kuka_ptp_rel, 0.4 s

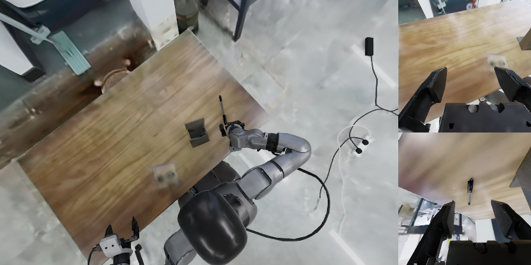R joints 11 -71 8 -41 -66 -13 68, 195 -253 76, 43 -24 -87, 48 88 -1, 59. L joints 22 40 75 -51 -14 75 -82, 156 283 191, 75 -29 -59, -34 -94 3, 80. Camera 140 -46 965, 12 -10 -99, -63 -77 0

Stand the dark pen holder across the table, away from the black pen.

R: PTP_REL {A1 -0.15, A2 -0.18, A3 -0.38, A4 -0.22, A5 0.46, A6 -0.08, A7 0.37}
R: GRIP(60.1)
